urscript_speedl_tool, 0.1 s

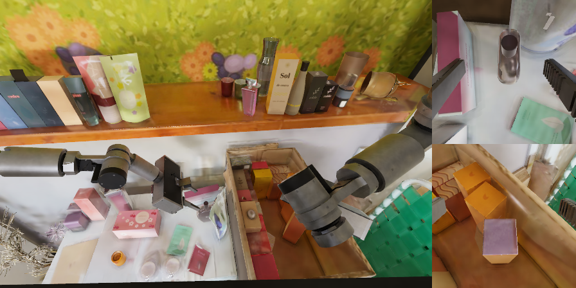R 287 467 303, 42 66 62, 83 -1 -55, 92. L -74 579 360, 54 83 11, 18 1 -98, 65. Base. Head 0 41. Camera 724, 0 67 75, 100 0 0

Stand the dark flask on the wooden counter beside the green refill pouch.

speedl(in_tool([0.000, 0.000, 0.000, 0.00, 0.00, 0.00]), a=5) # right
rq_move(0) # right
speedl(in_tool([-0.013, 0.004, 0.001, 0.00, 0.00, 0.00]), a=5) # left
rq_move(74) # left
set_base([0.000, 0.000, 0.00])
set_head([0.00, 0.00])
